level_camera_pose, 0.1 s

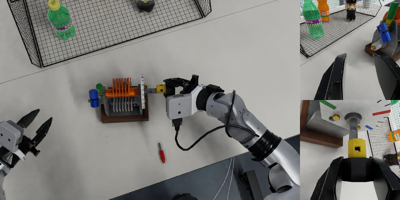R 43 806 296, -72 53 44, -4 -68 74, 32. L -250 792 220, 53 20 82, 84 0 -54, 33. Camera 917, 0 95 31, 100 0 0
R511701324428553544496432574032 L438698305553520582584500446033

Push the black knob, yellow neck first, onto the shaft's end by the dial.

R511702323426552544496432573000
